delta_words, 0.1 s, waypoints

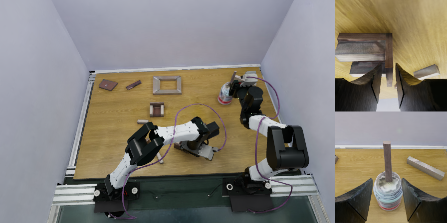R 326 764 643, -7 5 100, 100 0 7, 46. L 56 934 370, -10 99 4, -42 -1 -91, 21. Camera 970, -2 85 53, 100 2 0

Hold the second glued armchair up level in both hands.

R right 0 tipaway 0 open 1 L right 0 tipaway 0 close 12
